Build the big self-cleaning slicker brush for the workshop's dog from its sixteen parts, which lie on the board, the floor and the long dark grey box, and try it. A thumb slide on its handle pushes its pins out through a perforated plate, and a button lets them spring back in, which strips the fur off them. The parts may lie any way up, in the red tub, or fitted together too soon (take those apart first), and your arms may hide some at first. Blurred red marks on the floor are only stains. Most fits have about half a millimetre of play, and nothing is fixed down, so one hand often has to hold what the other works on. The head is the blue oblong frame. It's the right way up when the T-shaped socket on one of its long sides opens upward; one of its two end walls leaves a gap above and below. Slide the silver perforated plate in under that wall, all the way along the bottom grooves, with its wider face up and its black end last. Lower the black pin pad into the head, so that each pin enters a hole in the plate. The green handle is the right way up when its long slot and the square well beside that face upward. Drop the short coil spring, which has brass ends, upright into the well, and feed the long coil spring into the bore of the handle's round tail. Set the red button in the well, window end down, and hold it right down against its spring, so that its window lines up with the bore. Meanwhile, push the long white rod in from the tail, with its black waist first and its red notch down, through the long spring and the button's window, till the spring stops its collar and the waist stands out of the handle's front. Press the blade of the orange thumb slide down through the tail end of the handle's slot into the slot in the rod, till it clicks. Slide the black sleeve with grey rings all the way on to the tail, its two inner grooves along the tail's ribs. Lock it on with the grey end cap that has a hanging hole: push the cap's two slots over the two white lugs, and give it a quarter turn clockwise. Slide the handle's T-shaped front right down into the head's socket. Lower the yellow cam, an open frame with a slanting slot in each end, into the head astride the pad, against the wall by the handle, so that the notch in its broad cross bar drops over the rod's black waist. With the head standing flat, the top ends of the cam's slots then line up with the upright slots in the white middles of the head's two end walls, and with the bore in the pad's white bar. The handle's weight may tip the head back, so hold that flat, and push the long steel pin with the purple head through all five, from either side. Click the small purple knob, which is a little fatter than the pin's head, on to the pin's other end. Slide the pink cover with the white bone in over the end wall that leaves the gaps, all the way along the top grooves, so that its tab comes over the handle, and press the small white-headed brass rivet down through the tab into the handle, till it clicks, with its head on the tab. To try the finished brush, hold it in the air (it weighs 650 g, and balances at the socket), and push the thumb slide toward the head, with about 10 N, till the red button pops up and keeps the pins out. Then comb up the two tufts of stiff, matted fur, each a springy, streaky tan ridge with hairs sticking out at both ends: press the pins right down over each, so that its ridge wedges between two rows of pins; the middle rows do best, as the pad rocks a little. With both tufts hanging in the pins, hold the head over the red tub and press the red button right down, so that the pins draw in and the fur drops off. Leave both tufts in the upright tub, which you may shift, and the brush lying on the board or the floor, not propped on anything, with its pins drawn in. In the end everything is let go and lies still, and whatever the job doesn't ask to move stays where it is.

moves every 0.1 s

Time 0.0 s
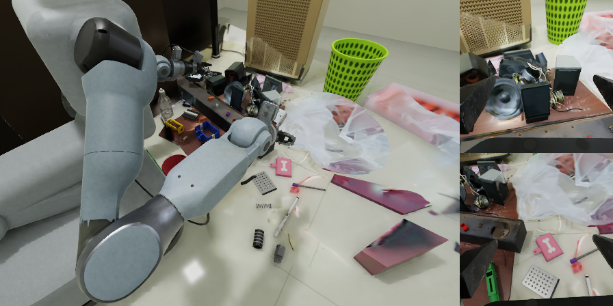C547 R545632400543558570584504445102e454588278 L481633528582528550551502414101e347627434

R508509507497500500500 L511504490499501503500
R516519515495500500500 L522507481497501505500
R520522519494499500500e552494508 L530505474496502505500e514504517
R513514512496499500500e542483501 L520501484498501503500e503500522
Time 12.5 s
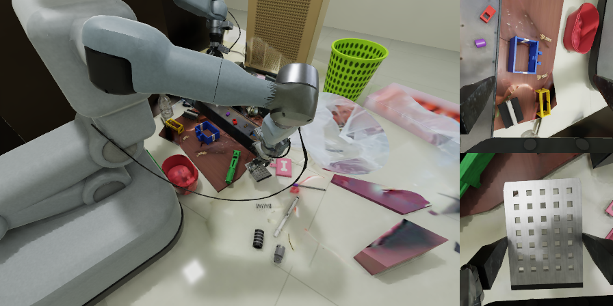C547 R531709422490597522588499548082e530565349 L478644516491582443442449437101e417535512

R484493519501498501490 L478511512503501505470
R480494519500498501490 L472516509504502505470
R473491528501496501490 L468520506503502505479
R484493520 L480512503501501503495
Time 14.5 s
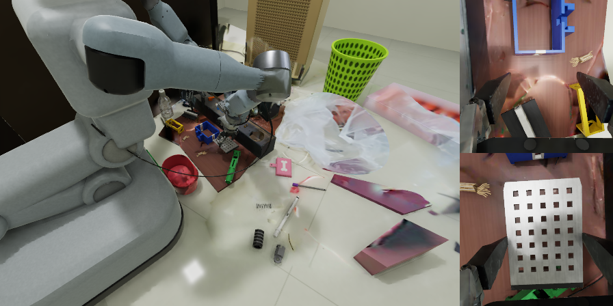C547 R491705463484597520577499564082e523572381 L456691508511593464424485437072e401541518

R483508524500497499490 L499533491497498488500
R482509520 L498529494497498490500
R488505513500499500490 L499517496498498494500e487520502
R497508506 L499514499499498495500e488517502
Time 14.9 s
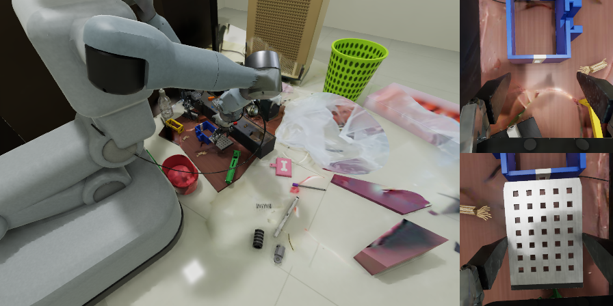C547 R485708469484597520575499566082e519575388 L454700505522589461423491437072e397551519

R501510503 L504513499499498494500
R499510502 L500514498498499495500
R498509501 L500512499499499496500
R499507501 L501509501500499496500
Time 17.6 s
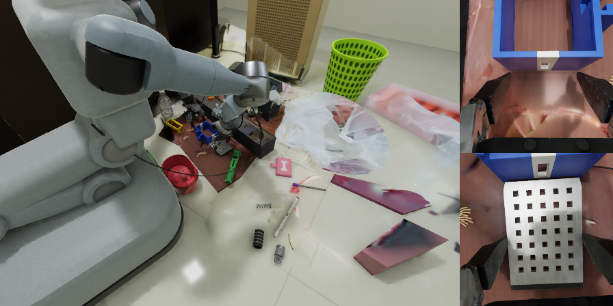C547 R484721471484597520574499567082e513584392 L457717503535584458424499435072e396571516

R501503499e499507495 L501504499
R501504499 L503504496
R503504499 L503503496
R502501500 L501502499
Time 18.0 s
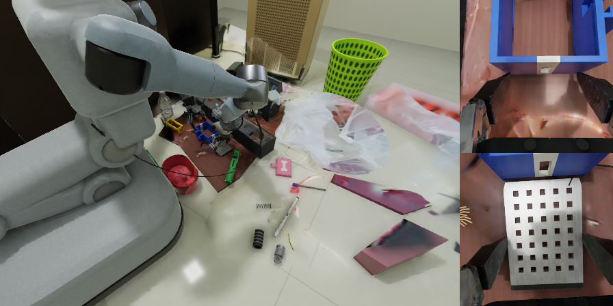C547 R484722471483597520574499567082e512585391 L458718502535584458424499435072e396572515

R502501500
R502501499
R502501499
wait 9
R501501501
R501500502
R500501503
R498501504
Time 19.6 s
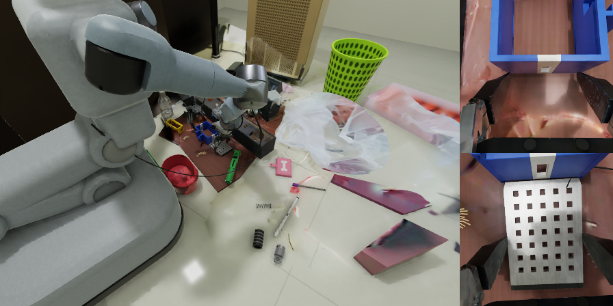C547 R484722472484597520574499567082e512585391 L458719502535584458424499435072e396572515

R496501505
R495501504
R494501505
R492501506
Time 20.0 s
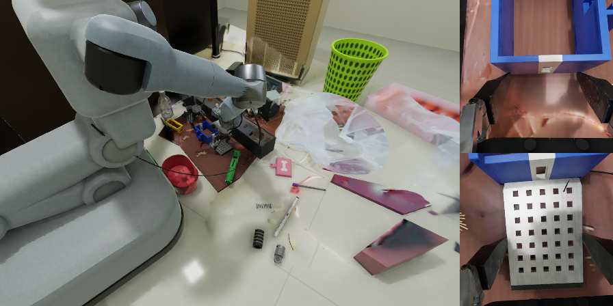C547 R484722473484597519575499567082e511586392 L458719503535584459425499434072e396572515

R493501504e497507498 L500499498
R493500503e498506497 L501499498
R492500502 L501499497
R493500501 L501499497
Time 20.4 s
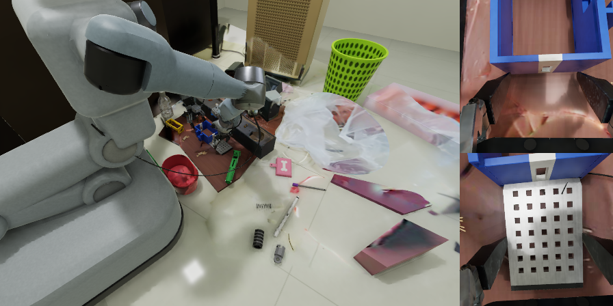C547 R484722473485597519575498567082e511587392 L457719503535584459425499434072e396572515

R493500501 L501499497
R493500501 L501499497
R493500501 L501499497
R493500501 L502499497
R493500501 L502499498
R493500501 L502499498
R493500501 L502499498
R493500501 L502499498
R493500501 L502499498
R495500499501501501490 L502499498
R496500497501502501490 L502499498
R496500496500503501490 L501500498
R496500495499504501490
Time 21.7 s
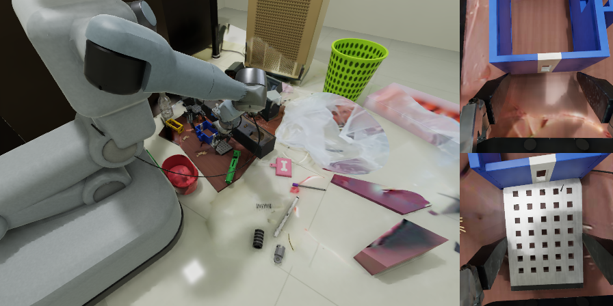C547 R485722473486597521577498564082e511587390 L458719502535584459424499435072e396572515

R495500495500506501490
R494500495500507501490
R493500496500503501490 L498501503
R494500497 L497501504
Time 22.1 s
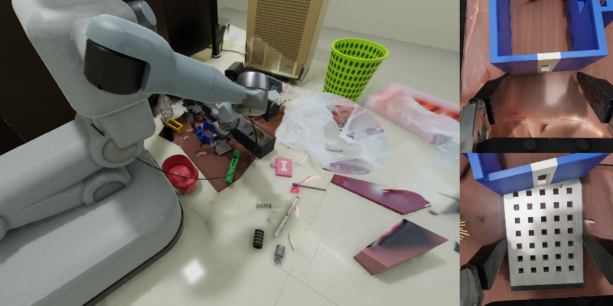C547 R484722472487597522581497558082e512589388 L458718501535584458424499435072e397572515

R495500498 L497501504
R496500498 L498501503
R496500498 L498501503
R496500499 L498501503
R497500499 L498501503
R497500499 L498501503
R497500499 L498501503
R497500499 L498501503
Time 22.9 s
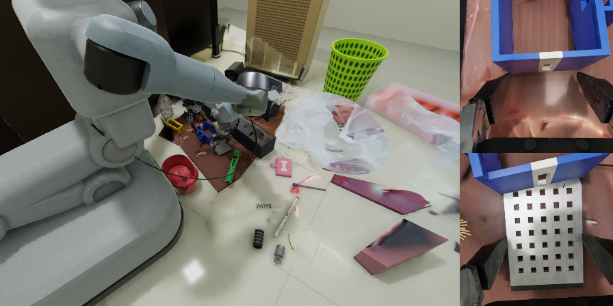C547 R484722471487597522581498559082e512589388 L458718502535584458424499435072e396572515

R498500499 L499500502
R498500499
R498500499
hold
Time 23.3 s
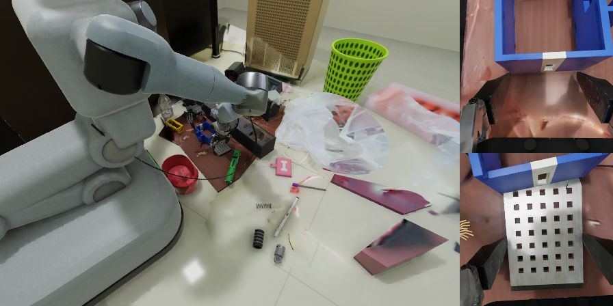C547 R483722471486597522581498559082e512589388 L458719502535584458424499435072e396572515

hold
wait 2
R502500499500498500490
R503500498500495500490
R504500500500494500490
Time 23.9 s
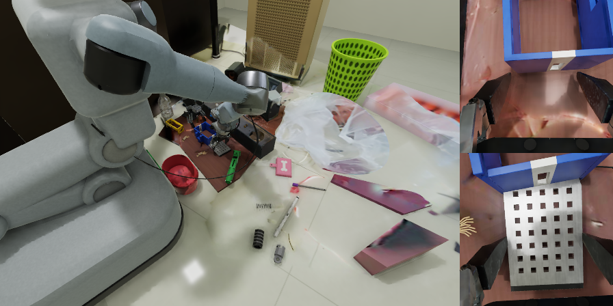C547 R483722471484596521578499563082e512588388 L458718502535584458424499435072e396572515

R505501503500494499490
R504500506500494499490
R503500506500495499490
R501500506
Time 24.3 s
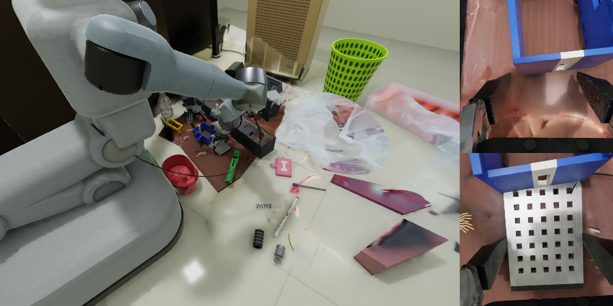C547 R483722472483596520573499568082e511587391 L458718502535584458424499435072e396572515

R500500506
R498500506
R497500506
R498500504
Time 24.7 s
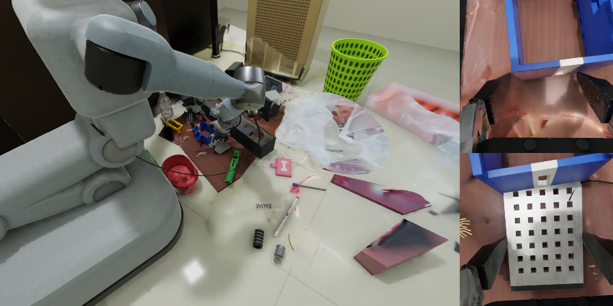C547 R482722473483597520573498569082e510587392 L458719502535584459424499435072e396572515

R499500503
R500500503
R500500502
R500500502
R500500502
R500500502
R500500502
R500500502
R500500502
R500500502
R500500502
R500500502
R500500502 L496501500500498499529
R500500502 L491501501500495499529
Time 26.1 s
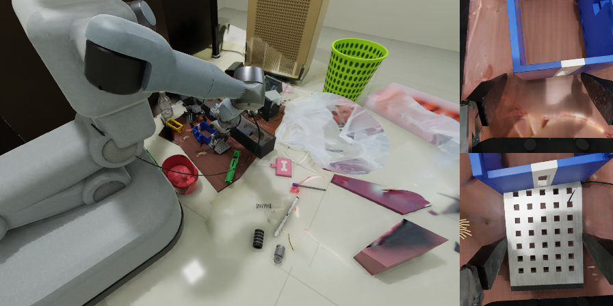C547 R482722474483597520573499569082e510587392 L458718503537584459426500433088e395572515

R500500502 L487503496499492500520
L487504492500490501506
L495503488500494501500
L503501488
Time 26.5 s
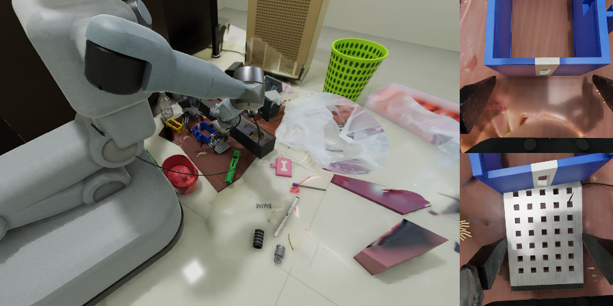C547 R482722474483597520573498569082e510587393 L454720500540584463433500426100e391571516

L507500494
L505500498
L503500499
L504500498
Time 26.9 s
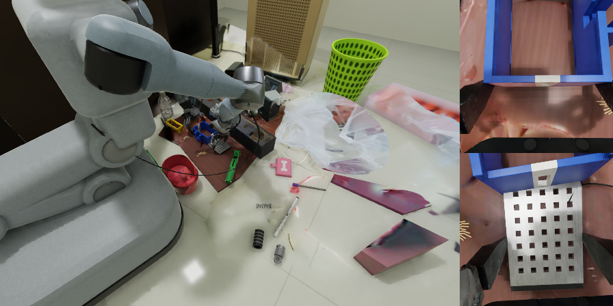C547 R482722474483597520573498569082e510587393 L457719498540584463433499426100e393572516

L505500496
L506500496e498503500
L504500498e497503500
L501501499500499500460
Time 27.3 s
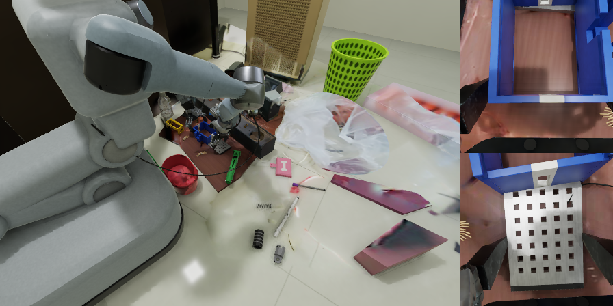C547 R482722474483597520573498569082e510587393 L460719496541583463433500426096e393572516

L497502500500500500460
L497502501500500500460
L497501502500500501460
L497501502500500501460
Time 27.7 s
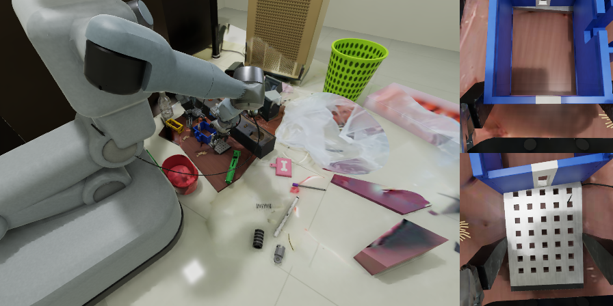C547 R482722474484597520573498568082e510587393 L459719496541583463433500426088e393572516

L497501502500500501460
L497501502
L497501502
L497501502
L497502501
L498501501
L498501501
L498501501
L498501501
L498501501
L498501501
L498501501
L498501501
L498501501
L499501501
hold
L500501502501502500490
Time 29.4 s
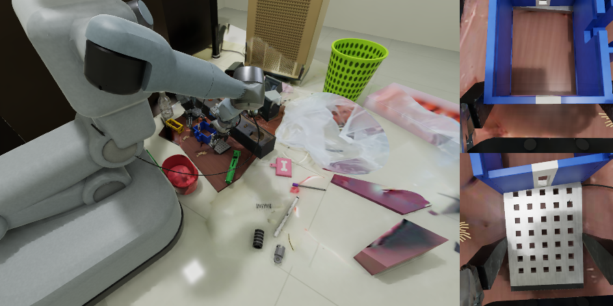C547 R481722474483597520573498568082e510587393 L459719496540583462432499426088e393572516

L501501504501505500490
L503501505500506500490
L504501505500506500490
L503501503500504500490
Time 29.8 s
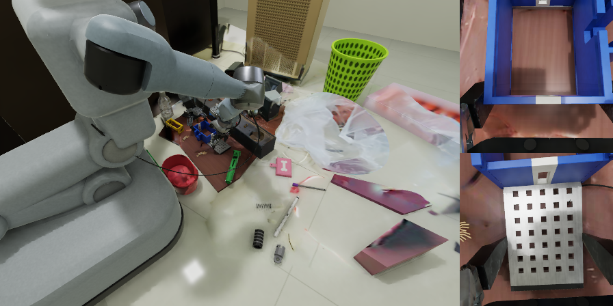C547 R481722474483597520573498569082e510587393 L460719498537584459427499432088e395573515

L502501501
R499500501
R497500503
R496500504
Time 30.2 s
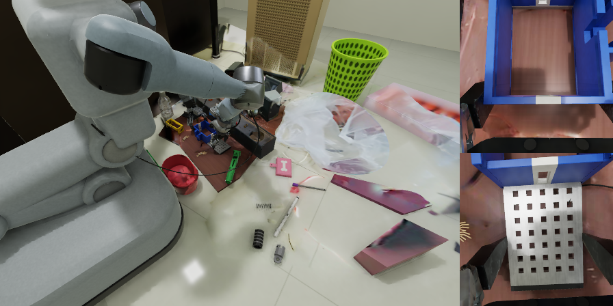C547 R481722475484597520573498568082e510587393 L460719498537584459427499432088e396573515

R495500506
R493500507
R492500507e495508500
R491500507e494509500 L501501498
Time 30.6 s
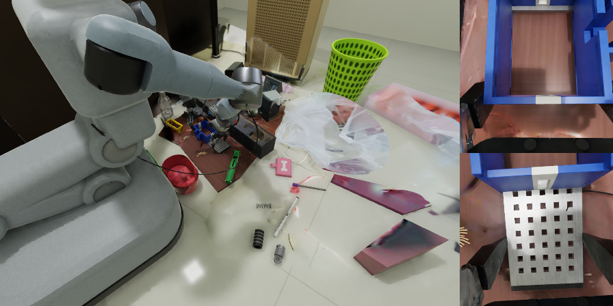C547 R480722476484597519573498569082e509588394 L460719498537584459427499432088e396573515

R490500508 L501501498
R492500506 L501501498
R494500503 L500501498
R496500502 L500501498
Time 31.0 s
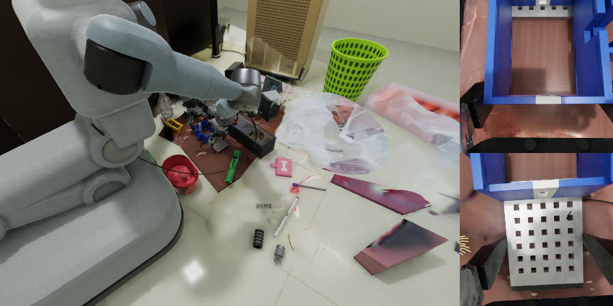C547 R479722478484597520573498568082e508589394 L460719498537584459427499432088e396573515

R496500502 L500501498
R496500501 L501501498
R496500501 L501501498
R496500501 L500501498
R496500501 L500501498
R496500502 L500501498
R497500501 L500501498
R497500501 L500501498
R497500501 L500501498
R497500501 L501501498
R497500501 L500501498
R497500501 L500501498
R497500500 L500501498
R498500500 L500501498
L500501498
L500501498
L500501498
L500501498
R496500503 L500501498
R494500505 L500501498
R493500506 L500501498
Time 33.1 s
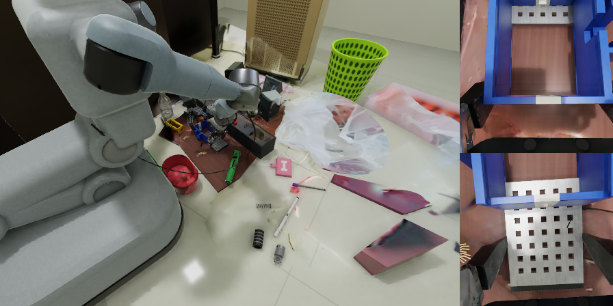C547 R478722479484597520573498569082e507590395 L460719498537584459427499432088e396573515

R494500505 L500501498
R494500505 L500501498
R494500505 L500501498
R495500504 L500501498
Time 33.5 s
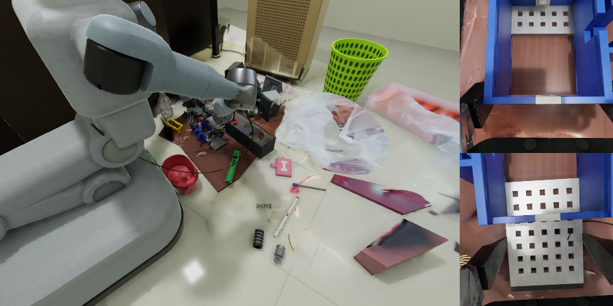C547 R475722482484597520573498569082e505591397 L460719498537584459427499432088e396573515

R496500503 L500501498
R495500504 L500501498
R496500503 L500501498
R498500501e498505498 L500501498
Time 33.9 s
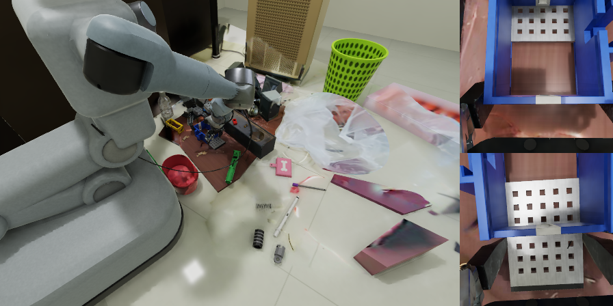C547 R474722483484597520573498569082e504591398 L460719498537584459427499432088e396573515

Re499505497 L500501498
L500501498
L500501498
L500501498
L500501498
L500501498
L500501498
L500501498
L500501498
L500501498
L500501498
L500501498
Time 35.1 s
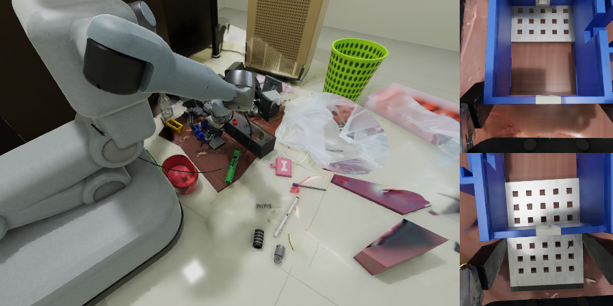C547 R474722483484597520573498568082e503592397 L460719498537584459427499432088e396573515

R500500500500499500514 L500501498
R500500500500499500513 L500501498
R500500500500499500511
R502499504
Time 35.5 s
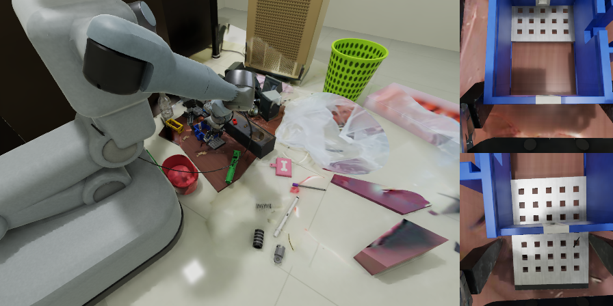C547 R473722482483597519572499569094e504592397 L460719498537584459427499432088e396573515

R502499505
R502499505
R503498505
R510493497501500499462
R517487490501500499462
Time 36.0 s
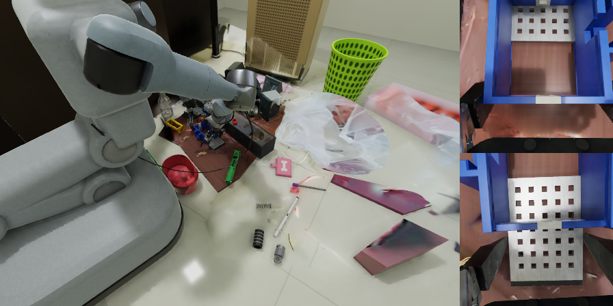C547 R475721481483597519572499569083e505591396 L460719497536583459426499432088e396573515

R520489483500500500472
R519493485501500500475 L501501502
R513495493501500500475 L501501502
R511496495501500499475
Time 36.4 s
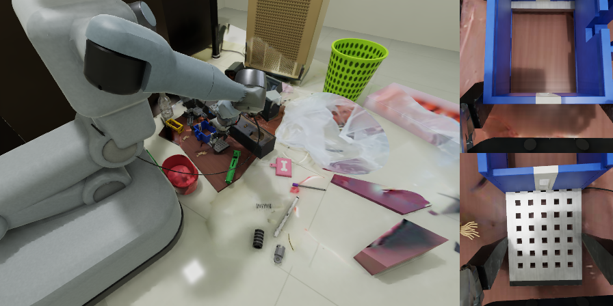C547 R481719474483597518573500569082e511588390 L460719497536583458426499432088e396573515

R511496496
R512497494
R510498497
R508498499
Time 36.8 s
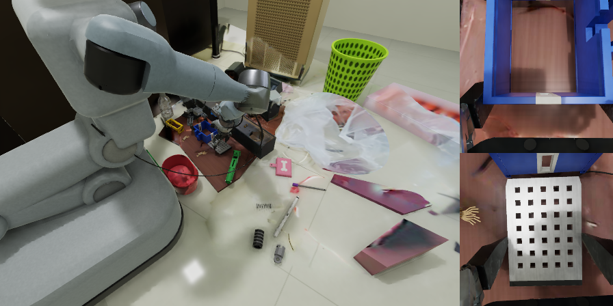C547 R483719470483597518572500569082e513587387 L460719497536583458426499432088e396573515

R508500502
R508503504
R508505504
R506506503
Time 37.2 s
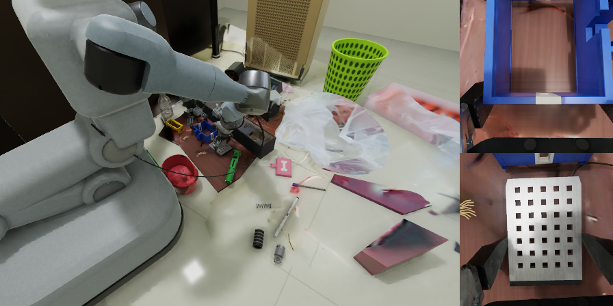C547 R485720469483597518572500569082e513587387 L460719497536583458426499432088e396573515

R504502504
R504501504
R504500504
R504500504
R504500504
R504500504
R504500504
R503500504
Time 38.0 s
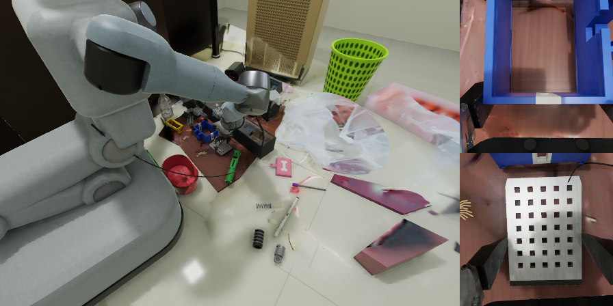C547 R485721470483597519572499569082e513588387 L460719497536583458426499432088e396573515

R502500502
R502500501
R502500501
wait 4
R500498501
R499496501499499500490
R497495501
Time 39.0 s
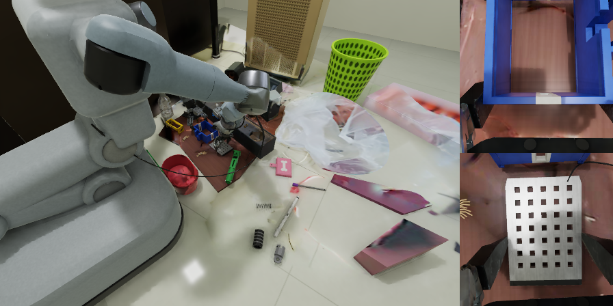C547 R485721470483597519572499569082e513587387 L460719497536583458426499432088e396573515

R496494503499498500490
R496495502
R497496502
R499498501
